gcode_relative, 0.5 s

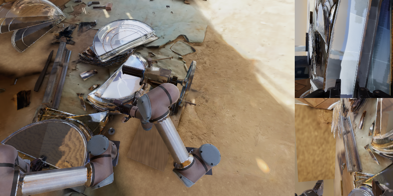R 331 315 328, 33 92 -23, -8 -21 -97, 88. L -59 777 149, 90 -8 -44, -44 3 -90, 25. Camera -185 34 1357, 50 2 -87, 8 -100 2

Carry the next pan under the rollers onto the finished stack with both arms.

T1 G91 G1 X0.0 Y0.0 Z0.0 A0.0 B0.0 C0.0 S87.4
T2 G91 G1 X-36.6 Y3.0 Z58.8 A0.0 B0.2 C-0.2 S28.8
